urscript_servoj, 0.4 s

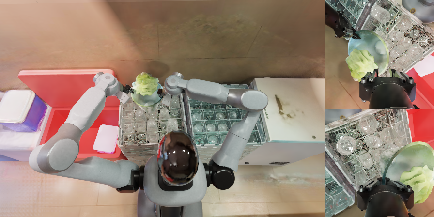R joints -115 -65 104 101 16 -5 -66, 491 43 958, 35 22 -91, 32 88 34, 9. L joints 63 58 -41 -108 -41 -22 46, 468 223 1029, 38 -19 -90, -60 69 -40, 35. Camera -115 50 1942, 47 -1 -88, -4 -100 -1
servoj([-2.0034, -1.1292, 1.8148, 1.7541, 0.2801, -0.0894, -1.1484]) # right
rq_move(233) # right
servoj([1.0950, 1.0137, -0.7175, -1.8801, -0.7187, -0.3908, 0.8002]) # left
rq_move(166) # left

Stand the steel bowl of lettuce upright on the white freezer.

servoj([-1.9288, -0.9422, 1.7806, 1.8794, 0.2861, -0.2125, -1.2068]) # right
rq_move(255) # right
servoj([1.2114, 0.9271, -0.6518, -1.6925, -0.6811, -0.3335, 0.7332]) # left
rq_move(136) # left
